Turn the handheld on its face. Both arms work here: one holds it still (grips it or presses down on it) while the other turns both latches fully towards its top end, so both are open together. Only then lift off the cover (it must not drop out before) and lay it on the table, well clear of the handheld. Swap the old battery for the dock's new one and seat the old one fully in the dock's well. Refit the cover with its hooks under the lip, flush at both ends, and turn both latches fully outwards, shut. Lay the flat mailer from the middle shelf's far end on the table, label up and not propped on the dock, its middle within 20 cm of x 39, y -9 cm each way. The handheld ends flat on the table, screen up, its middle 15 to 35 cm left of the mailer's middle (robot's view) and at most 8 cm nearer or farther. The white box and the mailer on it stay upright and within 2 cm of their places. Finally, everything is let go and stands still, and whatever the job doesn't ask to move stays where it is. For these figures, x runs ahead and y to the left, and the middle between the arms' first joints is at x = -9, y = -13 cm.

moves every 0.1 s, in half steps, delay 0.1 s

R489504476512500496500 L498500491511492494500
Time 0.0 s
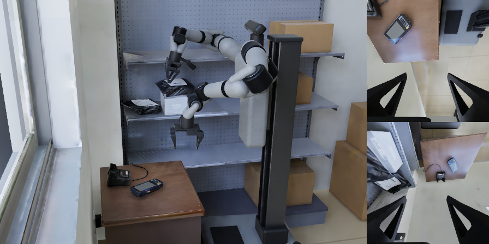C521 R482625726473596496510499401089e544587793 L503676638496600498599504511089e565589590

R475506451525500493500 L501504482520486490500
R464496424526496495500e426426416 L502506470521482488500
R458474426533496500500e439384396 L507510474520482487500
R461474437528496503500e452404403 L506508482515488490500e511482501
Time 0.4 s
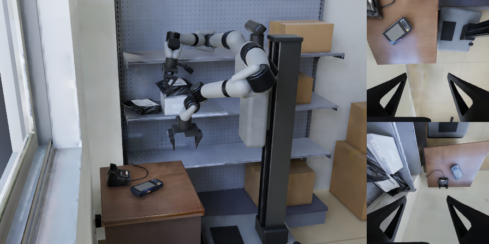C521 R478630718484598514510515402089e534582782 L502676636504599513598494521089e567588589

R466480430527494502500e453416392 L501506482515490493500e510482503
R468490426528496496500 L499500483517488492500
R474492434522496496500 L495498484513488495500
R480502432520492497500 L504504482514488492500
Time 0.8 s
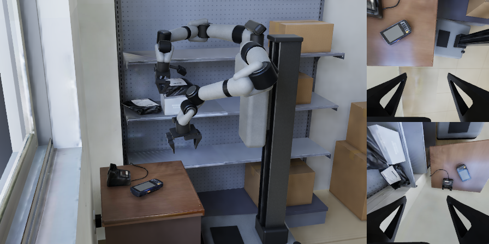C521 R472629705487594530513532406089e525569761 L500675633505597524595488528089e569586589

R476516437522492496500e474470383 L506506485518488491500
R473522437523492497500 L506506482517486489500
R481530431514488499500 L505504481517486489500
R485540436509486498500e480514416 L506504485517488489500
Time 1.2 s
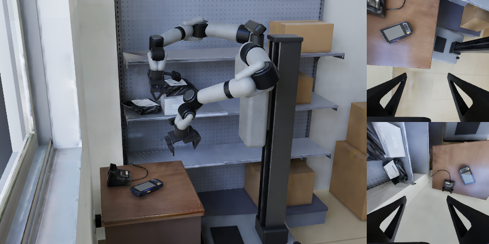C521 R468634693488590542518543412089e519566742 L500676631509593537592478533089e570586589

R485550448509488498500e484520421 L506504482517488489500
R487558457501488502500 L505504483518488491500
R493562455494484502500 L505504483518488491500
R496568460493484501500 L505504483517488489500
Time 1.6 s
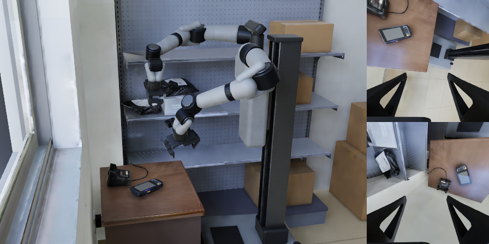C521 R464645685484589543524546414089e516570731 L500676628510587549587469538089e570587588

R500572467488484501500e495518484 L505504486517488489500
R500572474482484504500e496514498 L503502488517488489500
R496568488485486507500 L504504489518488491500
R498568484482486506500 L503504488518488491500
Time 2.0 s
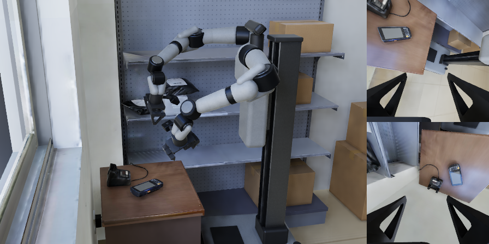C521 R464659679477592531533538414089e513576730 L499675625511580559582459541089e570588588

R500576484482486504500 L503504488518488491500
R503576485482486504500 L502504486517488489500
R503574485482486504500 L503502488518490491500
R503574485482484504500 L503504490518490491500
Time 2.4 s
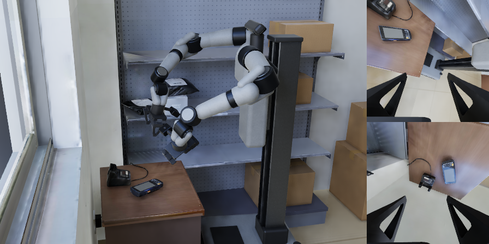C521 R464673676471594517541528413089e511583734 L499675622510571569575449542089e570590587

R503576485482486504500e489556524 L503504490518488491500
R505576483482486504500e490560523 L501504489518488491500
R505576481481486502500 L503502488518490491500
R502572480481484505500 L501502489518490491500
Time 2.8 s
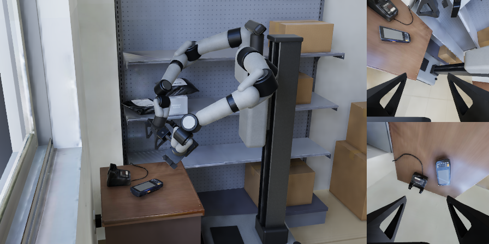C521 R464688672466594502549519415089e510593738 L498675619507562578568440541089e569593587

R504572482482484506500 L503504490518488491500
R508578484484486502500 L501504489518488491500
R504574482484486502500 L503504488518488491500
R501574482484486505500 L501502489518488491500
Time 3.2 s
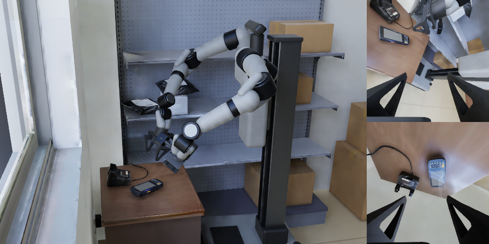C521 R463702669463592487557511418089e510603739 L497675617503551586561431539089e568596587

R507570477482484504500 L503502490518490491500
R508562481484486502500 L501504492515492493500
R504546489490490503500e507544499 L503504495511494494500
R504538489491492502500e506538498 L503502495511494494500
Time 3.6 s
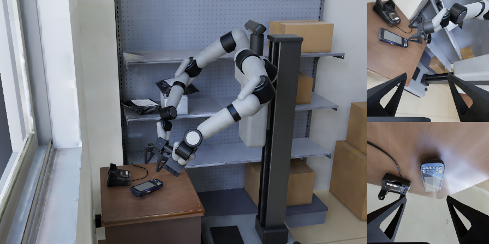C521 R464714666462589474564505423089e510612738 L497675615500542591556425535089e567598587

R503532488492494499500 L502502493511494494500
R497524492494496502500 L503504495509494495500
R500518490494494502500 L504504499508496494500
R501516489494494502500 L503502498506496495500
